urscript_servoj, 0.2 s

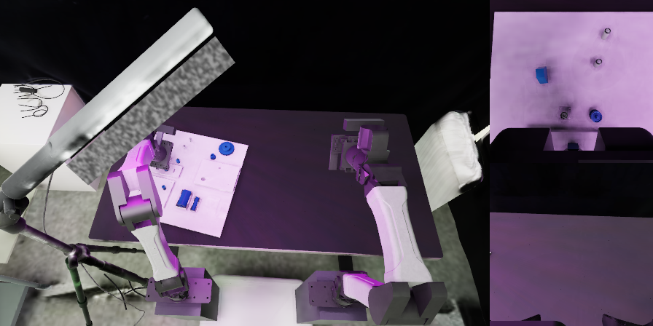R joints 1 73 73 -41 0 0, 343 -243 239, 75 2 -66, 2 -100 0, 73. L joints 16 118 84 -34 12 27, 423 357 28, 42 -9 -90, -22 -97 0, 9. Camera -105 27 998, 50 3 -87, 3 -100 -2
servoj([0.0161, 1.2774, 1.2670, -0.7083, -0.0002, -0.0026]) # right
rq_move(2) # right
servoj([0.2855, 2.0547, 1.4611, -0.5864, 0.2104, 0.4672]) # left
rq_move(223) # left

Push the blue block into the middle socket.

servoj([0.2876, 2.0570, 1.4595, -0.5869, 0.1984, 0.4619]) # left
rq_move(160) # left
